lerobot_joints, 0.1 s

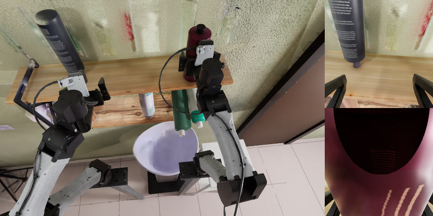R joints 7 56 62 -7 6 0, 349 -205 418, 100 2 -2, 2 -100 0, 98. L joints -31 42 65 -35 -34 -10, 251 193 401, 98 7 -18, 8 -100 5, 97. Camera -159 -43 884, 51 -3 -86, -9 -100 -2
{"right_j1.pos": 7.4, "right_j2.pos": 55.7, "right_j3.pos": 62.0, "right_j4.pos": -7.3, "right_j5.pos": 6.3, "right_j6.pos": -0.2, "right_grip.pos": 100, "left_j1.pos": -30.9, "left_j2.pos": 42.2, "left_j3.pos": 65.3, "left_j4.pos": -35.1, "left_j5.pos": -34.4, "left_j6.pos": -9.6, "left_grip.pos": 99}

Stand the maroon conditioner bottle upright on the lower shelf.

{"right_j1.pos": 7.4, "right_j2.pos": 55.7, "right_j3.pos": 62.0, "right_j4.pos": -7.3, "right_j5.pos": 6.3, "right_j6.pos": -0.2, "right_grip.pos": 100, "left_j1.pos": -4.8, "left_j2.pos": 43.5, "left_j3.pos": 67.0, "left_j4.pos": -30.2, "left_j5.pos": -3.7, "left_j6.pos": 0.6, "left_grip.pos": 100}
